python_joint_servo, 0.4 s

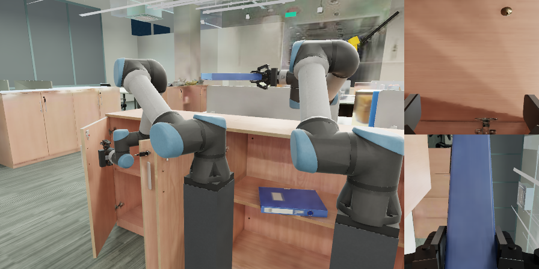R joints -162 -39 66 -207 -22 -90, 621 334 663, 7 100 0, 0 0 100, 36. L joints -113 -30 90 -59 -278 90, 154 1060 241, 25 97 -2, 1 2 100, 85. Camera -803 -215 678, 83 51 -22, 53 -85 0
right.servo_j([-2.830, -0.683, 1.153, -3.618, -0.387, -1.565])
right.gripper.move(0.036)
left.servo_j([-1.968, -0.528, 1.567, -1.022, -4.852, 1.573])
left.gripper.move(0.085)

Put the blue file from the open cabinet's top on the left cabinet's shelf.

right.gripper.move(0.000)
left.servo_j([-2.012, -0.853, 1.751, -0.804, -4.432, 1.597])
